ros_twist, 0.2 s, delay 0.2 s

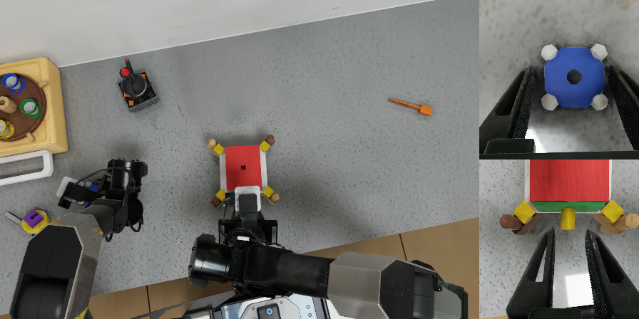R 258 2 137, 63 -9 -77, -15 -99 -1, 24. L 362 335 15, 35 58 -73, 86 -52 0, 63. Camera 199 27 902, 20 -4 -98, -20 -98 0

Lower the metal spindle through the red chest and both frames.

right_twist: {linear: {x: 0.029, y: -0.163, z: 0.053}, angular: {x: 0.27, y: 0.73, z: 0.75}}
right_gripper: {position: 0.031}
left_twist: {linear: {x: -0.034, y: -0.043, z: 0.096}, angular: {x: 0.05, y: 0.18, z: -0.16}}
left_gripper: {position: 0.063}
